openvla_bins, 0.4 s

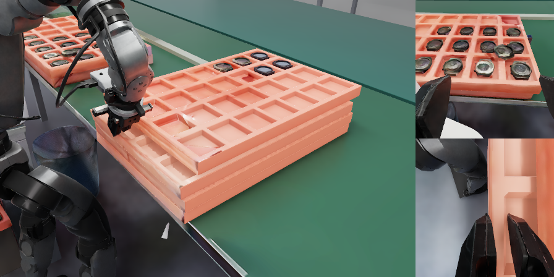R -175 -16 726, -31 51 80, 77 -36 52, 14. L -569 -296 1011, 69 -12 71, 69 40 -60, 80. Camera 460, 1 -84 -53

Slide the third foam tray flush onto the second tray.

128 127 127 128 128 129 86 128 128 128 128 128 128 255
